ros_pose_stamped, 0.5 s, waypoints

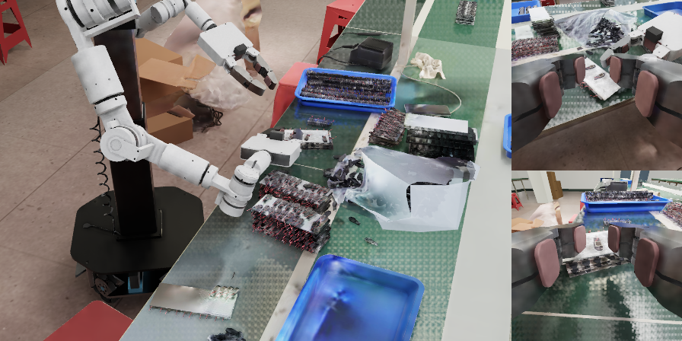R 546 -269 59, 42 87 -26, 90 -44 -2, 40. L 491 -157 171, 58 -67 -46, -77 -64 -4, 47. Base. Camera 202 -2036 1131, 11 82 -56, 99 -13 0
right_pose: {position: {x: 0.5465, y: -0.2687, z: 0.0593}, orientation: {x: -0.677, y: -0.413, z: -0.513, w: 0.329}}
right_gripper: {position: 0.0404}
left_pose: {position: {x: 0.4914, y: -0.1565, z: 0.1707}, orientation: {x: 0.771, y: -0.370, z: 0.476, w: 0.205}}
left_gripper: {position: 0.0471}
base: {forward: 0.0000, left: 0.0000, turn_left: 0.000}

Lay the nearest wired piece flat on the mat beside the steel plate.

right_pose: {position: {x: 0.5474, y: -0.2659, z: 0.0540}, orientation: {x: -0.675, y: -0.411, z: -0.517, w: 0.330}}
right_gripper: {position: 0.0401}
left_pose: {position: {x: 0.4913, y: -0.1567, z: 0.1707}, orientation: {x: 0.771, y: -0.370, z: 0.477, w: 0.205}}
left_gripper: {position: 0.0459}
base: {forward: -0.0001, left: 0.0000, turn_left: 0.001}
